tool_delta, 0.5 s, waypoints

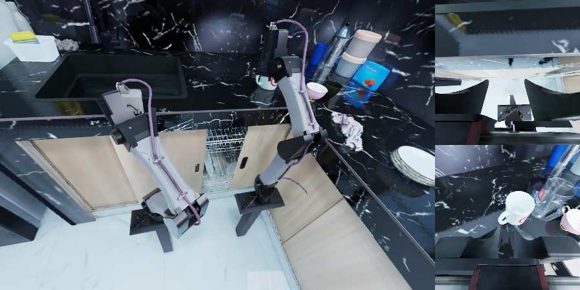R 242 309 761, 21 27 94, 98 -4 -21, 34. L -232 464 482, -18 52 84, 98 1 20, 87. Camera 416, 8 72 69, 99 -11 0

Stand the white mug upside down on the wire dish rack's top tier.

R525495509494506504499
